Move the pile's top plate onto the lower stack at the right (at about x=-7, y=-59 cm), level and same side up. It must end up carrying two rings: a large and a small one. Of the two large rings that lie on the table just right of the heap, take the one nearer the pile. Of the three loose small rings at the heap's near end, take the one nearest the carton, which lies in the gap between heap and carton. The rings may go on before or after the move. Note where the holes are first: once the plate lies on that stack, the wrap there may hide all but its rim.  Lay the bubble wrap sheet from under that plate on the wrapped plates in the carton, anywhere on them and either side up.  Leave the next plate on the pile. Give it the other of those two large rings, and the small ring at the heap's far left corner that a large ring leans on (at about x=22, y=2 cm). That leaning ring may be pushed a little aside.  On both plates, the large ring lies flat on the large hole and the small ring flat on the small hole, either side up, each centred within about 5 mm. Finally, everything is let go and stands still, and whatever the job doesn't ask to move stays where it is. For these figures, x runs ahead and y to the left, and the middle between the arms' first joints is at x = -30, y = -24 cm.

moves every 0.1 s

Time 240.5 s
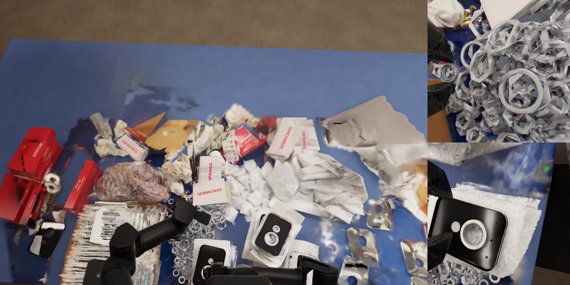C561 R507841290500597524400501495049e593772268 L460867357478596519461509408029e430760288

R523494506503502500500 L513489488501507500500
R527490507504502500500 L516488480501509500500
R535489509505503500500 L523487473500512500500
R523493506503503500500 L514492482500508500500
R524494505503503500500 L514492482500508500500
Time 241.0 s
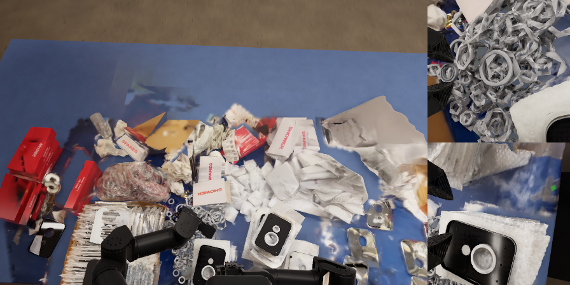C561 R519836293501595530400501499049e604768266 L467862347481596523448510415029e424758286

R528490506504503500500 L516488479500510500500
R535489508505504500500 L522488473500512500500
R523493506503502500500 L514491484500507500500
R524494504503502499500 L514492482500508500500
R528490506504503500500 L517488479501510500500
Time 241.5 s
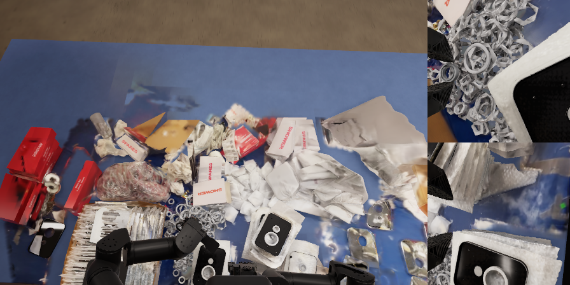C561 R532832295503593536400501503049e615762261 L475857336485595526434510425029e420757285

R534489507504504500500 L521488472500512500500
R524493505503503500500 L514492483500508500500
R524493505503502500500 L513492484500507500500e497502496
R528490506504503500500 L517489479500510500500e497502496
R536488509505504499500 L523489471499512500500
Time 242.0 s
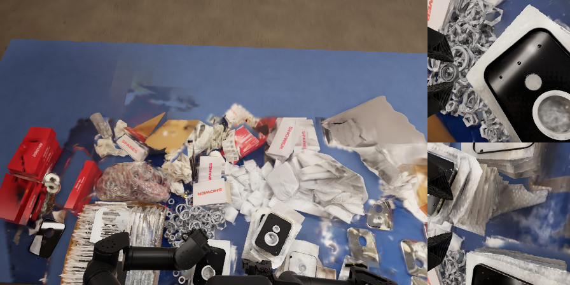C561 R546827298505590542400501509049e626754255 L484852325490596528422510438029e418756284

R523493505503502500500 L514493480500507500500
R524493505503503500500 L515492482500508500500
R528490506504503500500 L519489478500510500500
R536489507505503499500 L523488473500512500500
R525492505503503499500 L516492483500508500500
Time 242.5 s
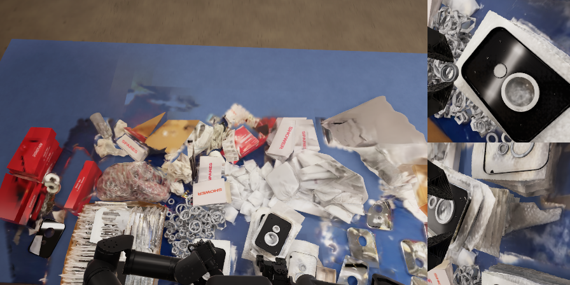C561 R559822301507587548401500513049e636743248 L492847313494596529413509451029e418756284

R526492504503503499500 L516495482500509500500
R529490506504503501500 L519494479501512500500
R534490507505504500500 L522495474500513500500
R522494504503503499500 L513497485500507500500
R508498500 L507508493500505500500e501505496
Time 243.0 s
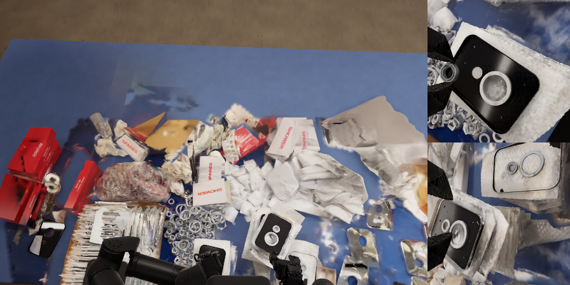C561 R571818303509584553402500518049e641733242 L499846304499595530407510466029e420757284

L504515497500505500500e501506495
L503518495499505500500
L503514497500504500500
L502512496500503500500
L502510497
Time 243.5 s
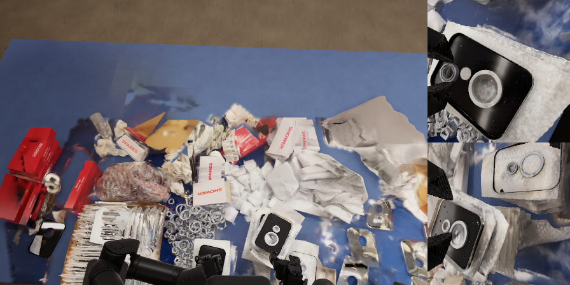C561 R571818303510584553402500518049e641733242 L500852302501596530405510472029e421759283

L501506498500502501500
L501505499
L500506500
L500507501
L500507499
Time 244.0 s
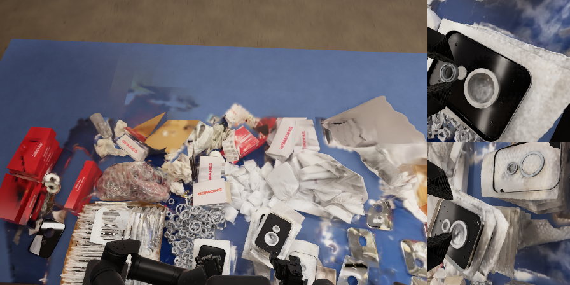C561 R571818303509584553402500518049e641733242 L500855302501596530404509473029e422760283

L501507499
L501505500
L500503500
hold
hold
L501503499
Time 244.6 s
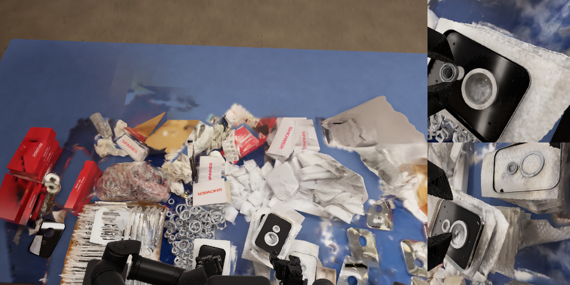C561 R571818303509584553402500518049e641733242 L500856302501595530404509473029e422761283

L502506498
L502506498
L501505499
L500504500
L500504500
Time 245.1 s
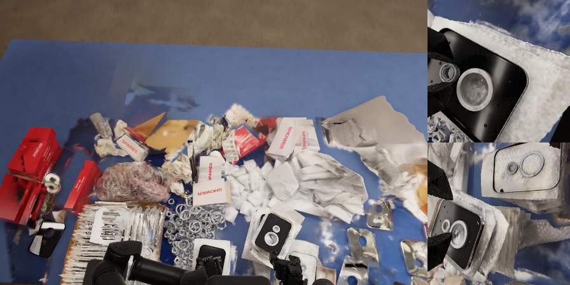C561 R571818303509584553402500518049e641733242 L501858301501596530404509474029e423762282

L500502500
hold
hold
hold
L501501499500500500514
L500501499500500500510
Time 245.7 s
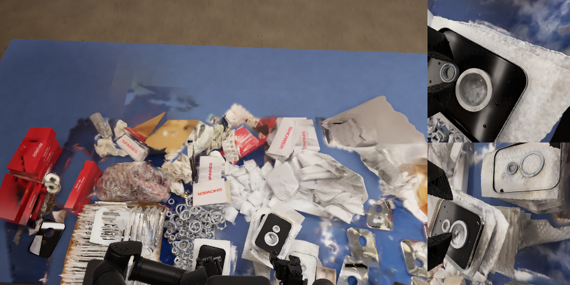C561 R571818303509584553402500518049e641733242 L501859301501596530404509474034e423762282

L500500500500500500507
hold
hold
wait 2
L500496499
L499491498
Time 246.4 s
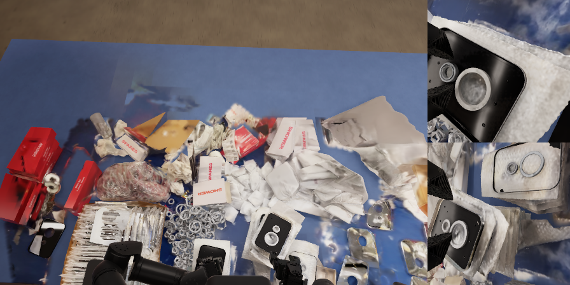C561 R571818303509584553402500518049e641733242 L501858300501596529404509474038e422761282

L492484497500500499512
L484479497500500500512
L469475498500500500509
L460473498
L458477500
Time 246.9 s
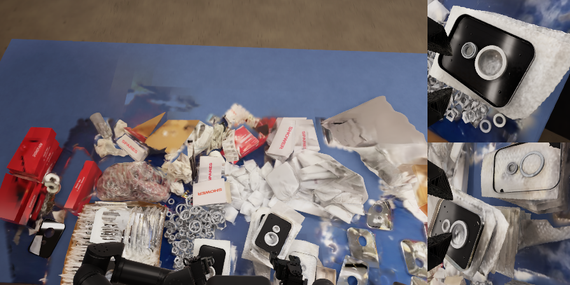C561 R571818303509584553402500518049e641733242 L488847299502596529404510473049e409753279

L465481500
L470485501
L481490501
L485492500e487492487
L485492499e487491485
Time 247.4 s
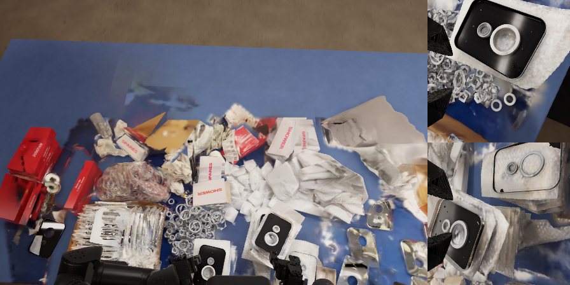C561 R571818303509584553402500518049e641733242 L476841300502596529404510474049e398744272

L484493500
L489494500
L491494502
L492494502
L493495502
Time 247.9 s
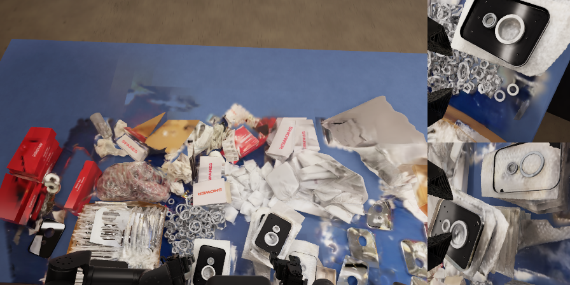C561 R571818303509584553402500518049e641733242 L471839300502596529404510474049e394739268

L494495502
L494495501
L494496502
L496497502
L499498502
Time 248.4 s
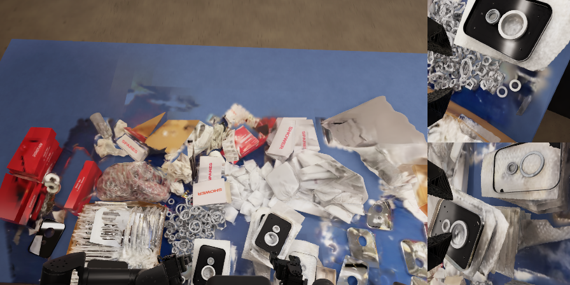C561 R571818303509584553402500518049e641733242 L468838300501596529404509473049e392737266

hold
hold
hold
hold
hold
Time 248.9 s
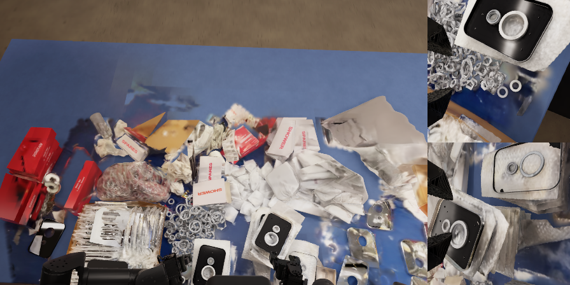C561 R571818303509584553402500518049e641733242 L468838300502596529404510473049e392737266

hold
hold
hold
hold
hold
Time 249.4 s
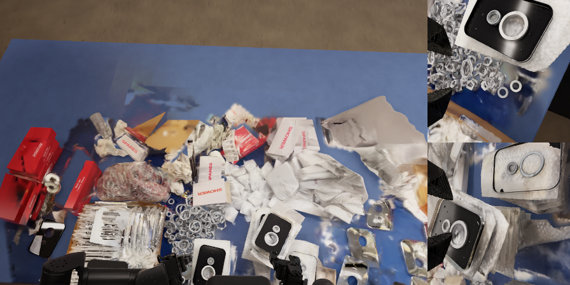C561 R571818303509584553402500518049e641733242 L468838300502596529404510473049e392737266

hold
hold
hold
hold
hold
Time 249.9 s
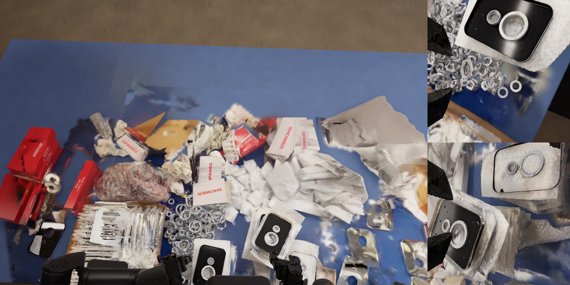C561 R571818303509584553402500518049e641733242 L468837300502596529404510473049e392737266

done
